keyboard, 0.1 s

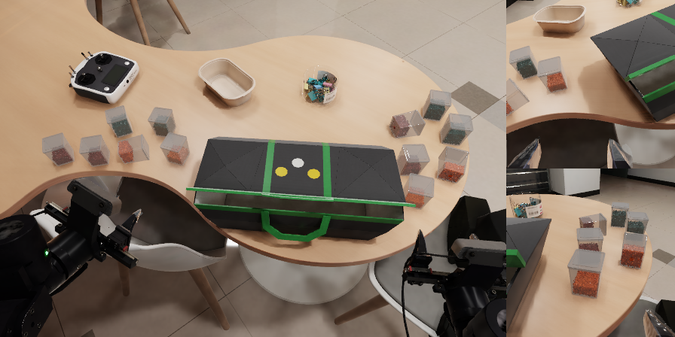R 318 576 236, 11 17 98, 99 3 -12, 88. L -247 516 281, 37 42 83, 85 22 -49, 44. Camera 704, -3 82 57, 100 4 0

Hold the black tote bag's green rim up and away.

L> d10 r3 w6 k1 e4 j3 x10
